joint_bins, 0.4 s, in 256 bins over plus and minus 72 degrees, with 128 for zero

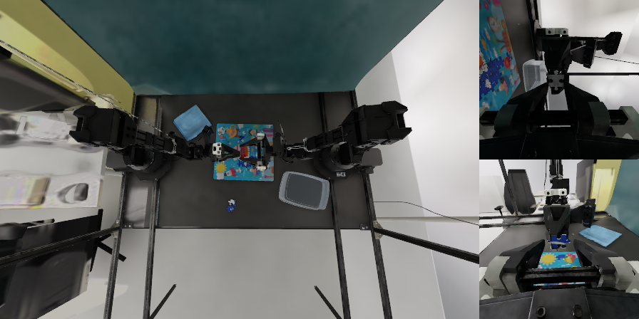R joints -1 15 54 -2 -69 1, 6 -9 151, 0 100 1, 100 1 -1, 48. L joints 1 14 55 1 -68 -90, 3 13 149, 1 -100 0, 0 0 100, 26. Camera -156 -10 807, 20 2 -98, 0 -100 -2

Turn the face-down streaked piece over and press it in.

128 128 128 128 128 128 135 128 128 128 128 128 128 60
